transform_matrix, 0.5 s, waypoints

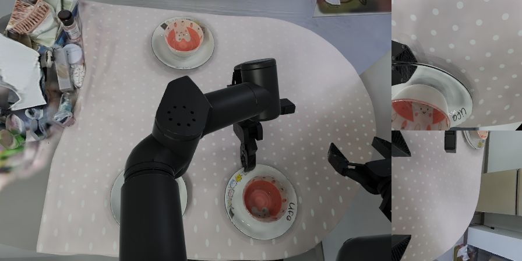R 372 -219 194, 81 12 -58, 16 -99 2, 108. L 333 0 31, -60 -17 -78, -75 -23 62, 4. Camera 132 217 878, 34 -7 -94, 1 -100 8
right matrix: 0.567 0.165 0.807 0.372 0.114 -0.986 0.121 -0.219 0.816 0.023 -0.577 0.194; gripper: 0.108
left matrix: 0.289 -0.748 -0.598 0.333 -0.957 -0.233 -0.172 0.000 -0.011 0.622 -0.783 0.031; gripper: 0.004

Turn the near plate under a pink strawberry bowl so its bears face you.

left matrix: 0.294 -0.741 -0.604 0.331 -0.956 -0.231 -0.183 -0.001 -0.004 0.631 -0.776 0.042; gripper: 0.000
